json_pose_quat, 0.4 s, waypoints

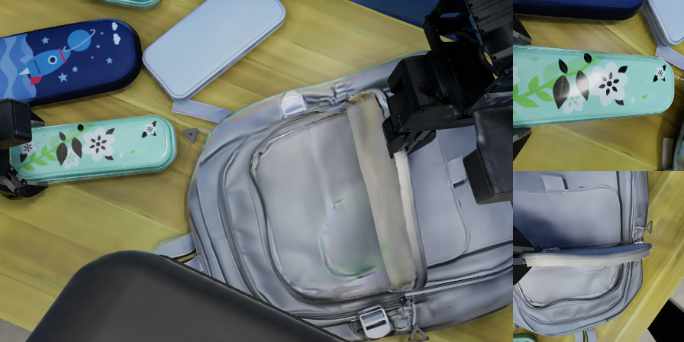R 353 -61 220, -32 6 -94, -54 81 23, 6. L 177 355 21, 25 -40 -88, -85 -52 0, 79. Camera 156 14 914, 15 7 -99, 43 -90 0
{"right": {"position": [0.353, -0.061, 0.220], "rotation": [0.148, 0.298, -0.940, -0.077], "gripper": 0.006}, "left": {"position": [0.177, 0.355, 0.021], "rotation": [0.119, 0.847, -0.474, 0.212], "gripper": 0.079}}

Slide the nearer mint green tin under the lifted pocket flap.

{"right": {"gripper": 0.000}, "left": {"position": [0.178, 0.354, 0.047], "rotation": [0.118, 0.847, -0.473, 0.212], "gripper": 0.038}}
